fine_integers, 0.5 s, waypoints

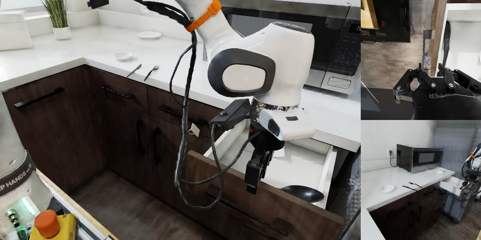R 368 -412 -29, -6 -4 -100, 100 7 -6, 59. Camera -54 -506 398, 67 51 -55, 62 -79 1
36834,-41224,-2882,-21255,-22875,1136,5896

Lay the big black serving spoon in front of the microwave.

46693,-36859,-1139,-20281,-22125,5273,4843
